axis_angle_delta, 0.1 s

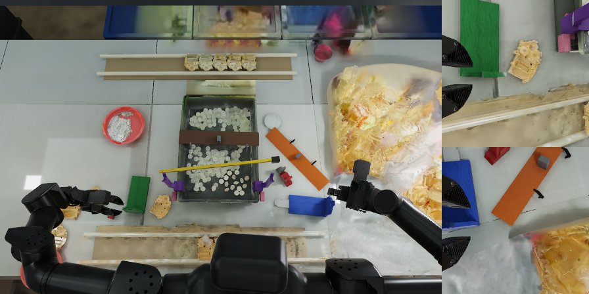R 331 -411 148, 24 -2 -97, -26 -96 -4, 39. L 285 474 106, -5 -47 -88, -100 8 1, 23. Camera 74 59 1389, 35 0 -94, 0 -100 0

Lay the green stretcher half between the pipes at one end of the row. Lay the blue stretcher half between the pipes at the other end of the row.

right position: -1.2 0.1 -0.9; rotation: -0.24 0.01 0.97 3.7; gripper: 3.8
left position: 0.0 -1.4 0.9; rotation: -0.96 -0.20 -0.19 2.1; gripper: 2.3
